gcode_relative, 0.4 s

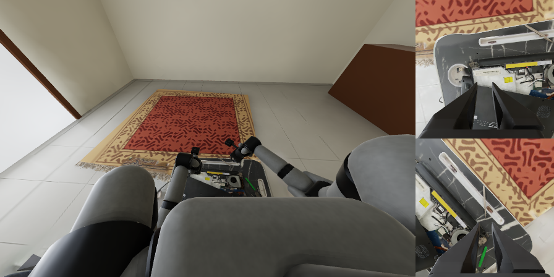R 499 -107 103, 25 24 -94, 70 -72 1, 24. L 421 136 108, 37 -7 -93, -20 -98 0, 28. Base. Camera 65 59 736, 70 0 -72, 0 -100 0

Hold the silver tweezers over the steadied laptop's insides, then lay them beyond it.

M2
